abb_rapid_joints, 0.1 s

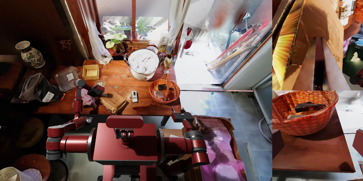R joints 83 -105 -42 -127 47 74 -47, 375 -423 130, 88 11 -46, 6 -99 -14, 91. L joints -117 -94 94 -98 -47 114 -27, 502 235 121, -3 -69 -72, -2 -72 69, 0. Camera -160 -45 1350, 51 0 -86, 1 -100 1
T_ROB_R: MoveAbsJ [82.5,-105.3,-41.8,-127.1,47.3,74.3,-46.9], vmax, fine, tool0;
T_ROB_R: g_MoveTo 90.9;
T_ROB_L: MoveAbsJ [-117.5,-94.4,93.6,-97.6,-46.8,114.0,-27.2], vmax, fine, tool0;
T_ROB_L: g_MoveTo 0.0;

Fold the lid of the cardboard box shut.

T_ROB_R: MoveAbsJ [82.6,-105.3,-41.8,-127.2,47.7,74.2,-46.9], vmax, fine, tool0;
T_ROB_R: g_MoveTo 91.5;
T_ROB_L: MoveAbsJ [-116.4,-94.3,94.5,-98.3,-45.4,113.9,-27.1], vmax, fine, tool0;
